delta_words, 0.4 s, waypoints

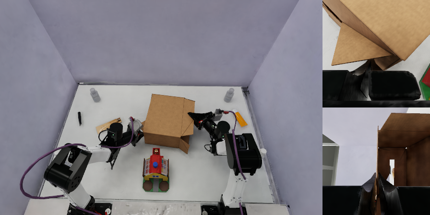R 148 837 530, -55 -3 83, -1 100 3, 3. L -104 920 456, 75 35 56, 60 0 -80, 0. Camera 980, -1 83 56, 100 1 0

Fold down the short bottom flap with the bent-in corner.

R down 5 away 1 tipnear 2 close 3 L left 22 down 2 away 6 tipaway 1 ccw 3 open 1
